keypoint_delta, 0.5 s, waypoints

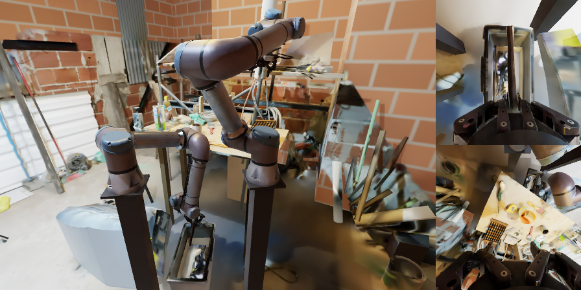R 227 102 1209, -6 88 48, -100 -3 -8, 87. L -172 1092 1129, -2 100 -1, -100 -1 10, 27. Camera 1443, 0 39 92, 100 1 0

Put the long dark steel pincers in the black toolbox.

L499602454529500501475500507
